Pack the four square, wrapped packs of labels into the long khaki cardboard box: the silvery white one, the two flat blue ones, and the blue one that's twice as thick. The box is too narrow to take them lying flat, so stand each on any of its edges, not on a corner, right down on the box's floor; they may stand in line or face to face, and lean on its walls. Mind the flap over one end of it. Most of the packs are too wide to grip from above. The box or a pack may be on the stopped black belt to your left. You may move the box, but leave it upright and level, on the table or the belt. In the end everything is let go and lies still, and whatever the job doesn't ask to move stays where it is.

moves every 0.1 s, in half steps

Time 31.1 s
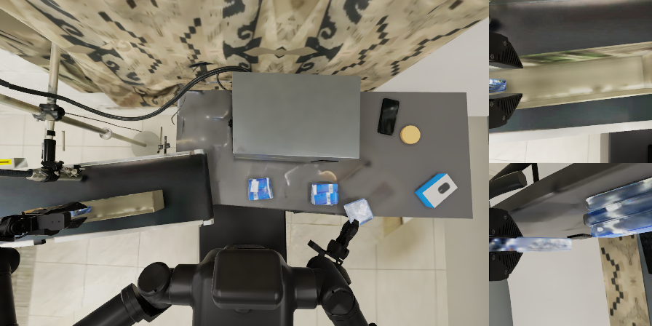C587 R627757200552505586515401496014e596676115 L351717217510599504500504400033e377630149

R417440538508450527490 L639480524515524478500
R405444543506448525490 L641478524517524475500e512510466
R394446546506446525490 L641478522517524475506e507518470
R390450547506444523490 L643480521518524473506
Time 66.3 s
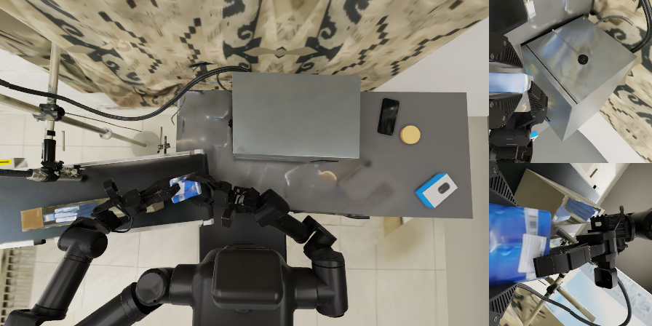C587 R443716240403516517504439579094e575729179 L440707245585531542551433447027e374648144

L500498502500500500466
L497500503500500500480
L499498502500500500481
L499498502500500500481
hold
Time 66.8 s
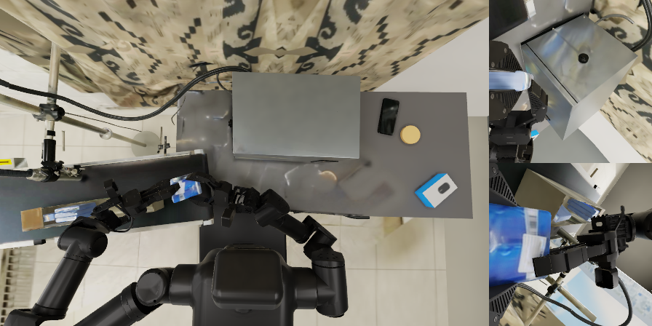C587 R443716241403516517504439579094e575729179 L440707245585531542551432447019e374648144

hold
hold
R500498500500500500514
R500498500500500500514
R500498500500500500512
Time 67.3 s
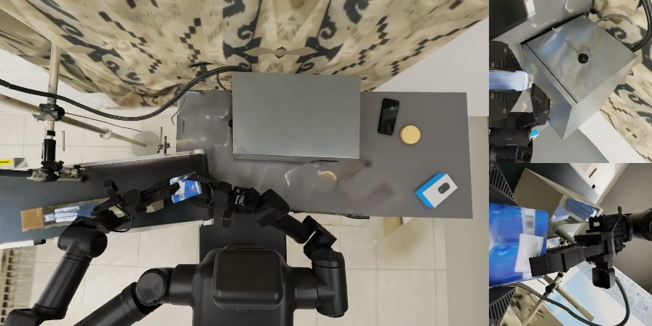C587 R443714240403516517504439579104e575729179 L440707245585531542551432447019e374648144

R500506502498502499506
R515508501e522494507
R528504497e536490504
R561500496
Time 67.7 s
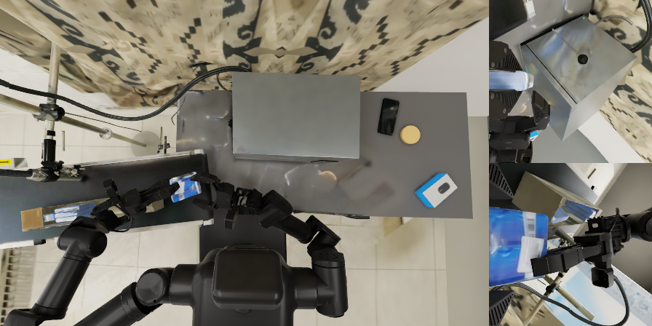C587 R447714239403516517504439579108e580727179 L440707245585531542551432447019e374648144

R584492492
R591498495 L488496495502502501490
R588504498 L477492489505504503490
R566508503 L452476481507508511490
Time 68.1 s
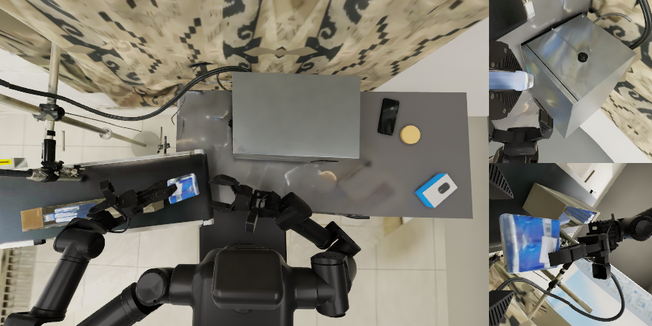C587 R464712237403515517504439579108e594722174 L437705243586532540550435443019e375647142

R542508504 L438460472510512516490
R520506506e509494487 L420442466513514528490
R508508506e498500490 L412430457515518536490
R503506505 L401430458516522541490
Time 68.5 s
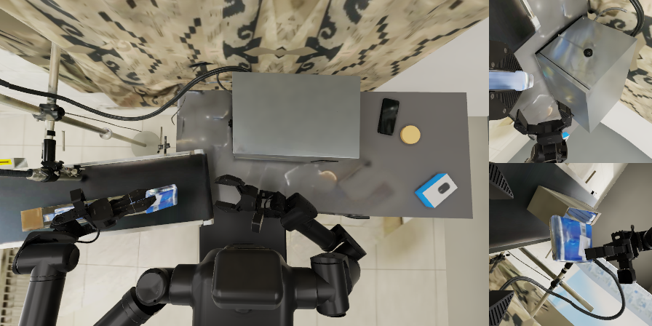C587 R467712237403516517504439579108e597720171 L421693234583546531553451431019e381641135

R503508505 L394438460513524546490
R503508505 L387454465512524549490
R503506505 L383466468511524547490e500496502
R503506505 L387482474509526547490e492502510
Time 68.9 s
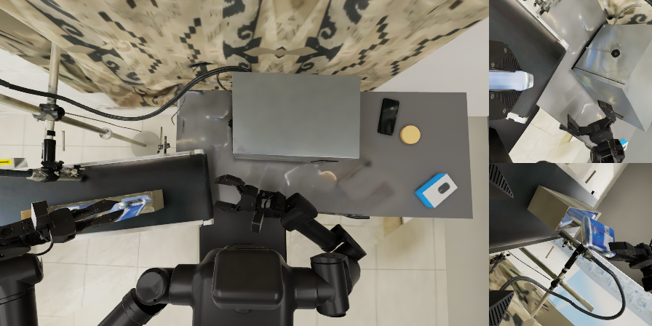C587 R467712237403516517504439579108e597720171 L398686225568571520550476417019e383637134

R503508505 L389494481509528547490
R501508506 L397506483506530544490
R501508506 L404514486504528544490
R503508505 L422522490502530543490e497474521
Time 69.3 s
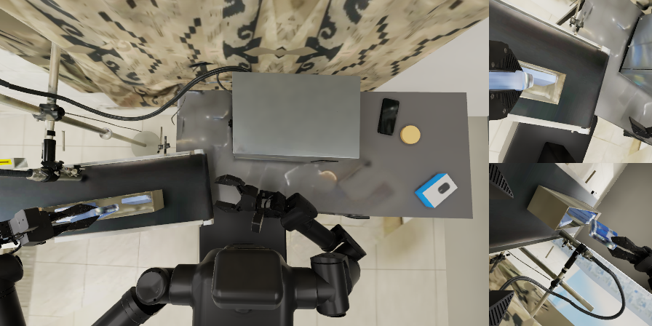C587 R467712237403516517504439579108e597720171 L377688221543590510534494406019e380637138

R503508505 L437522493500530541490e501466520
R503508505 L455522492496526536490
R503508505 L475516498499522529490
R503508505 L490510500498516519490e510470508
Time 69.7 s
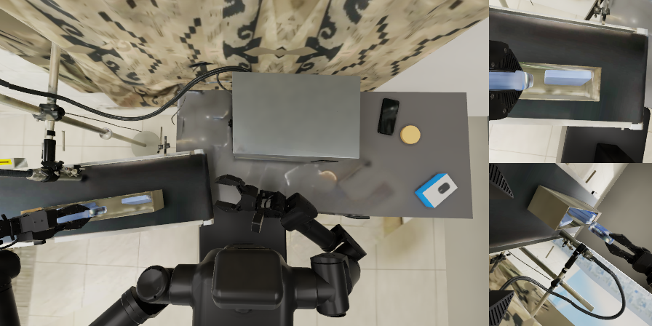C587 R468712237403516517504439579108e597720171 L368692220521598503517499401019e380632141

R501508504 L498504500498510511490e512464507
R500504502 L498502499498502507490
hold
hold
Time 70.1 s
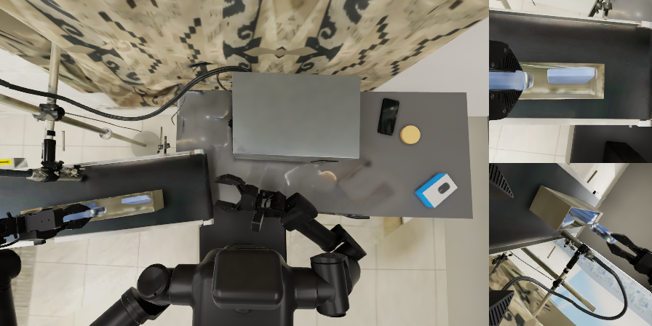C587 R468713237403516518504439580108e597720171 L368693220518598501514499401019e382628142

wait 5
L498514500
L498526500
L502552500
L504570499
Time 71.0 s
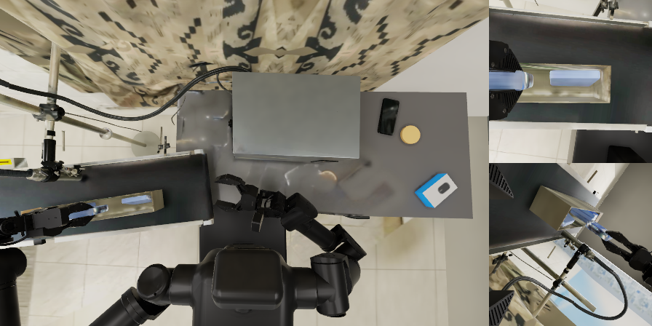C587 R468713237403517518504440580108e597720171 L367700220516599502515500401019e381629142

L505576497e494506508
L505574497e492508508
L505576495
L505578497
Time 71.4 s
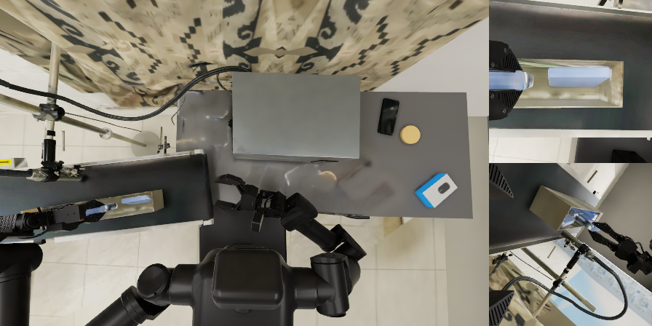C587 R468713237403517518504440580108e597720171 L368715220516599502514500401019e379631144

L503576495
L505572495
L503554495
L503536495
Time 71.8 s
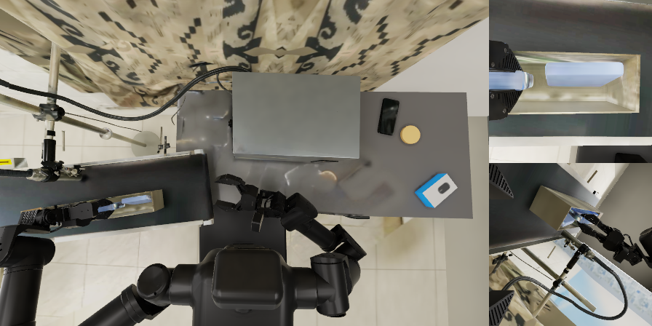C587 R468713237403517518504440580108e597720171 L368728220517599502514500401019e377634146

L501518498
L501508498
hold
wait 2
L500502500500500500514
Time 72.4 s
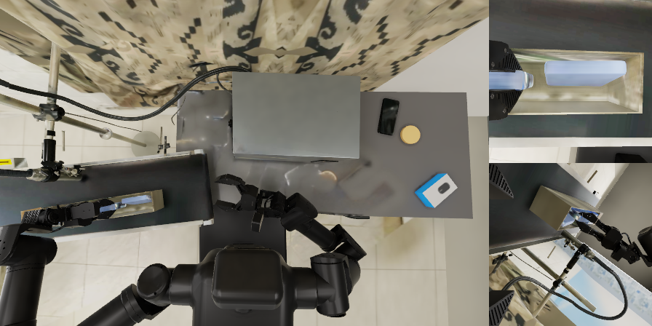C587 R468713237403517518504440580108e597720171 L368729220517598502514499401019e376634147

L500500500500500500513
L500498500500500500511
hold
L500486500
